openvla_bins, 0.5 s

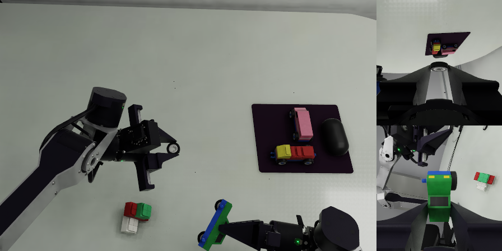R 69 192 659, -98 -13 15, 12 23 97, 31. L -33 47 726, 71 8 70, -18 -94 30, 27. Camera 885, 1 -46 -89

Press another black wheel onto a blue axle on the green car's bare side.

128 128 128 128 128 128 49 144 159 81 137 144 154 42
